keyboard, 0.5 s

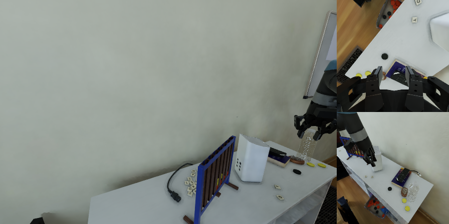R 595 256 518, 10 97 22, -91 0 40, 41. Camera 503, 0 28 96, 100 0 0

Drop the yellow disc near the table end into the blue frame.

> d109 f46 w39 i13 q28 l1 x1
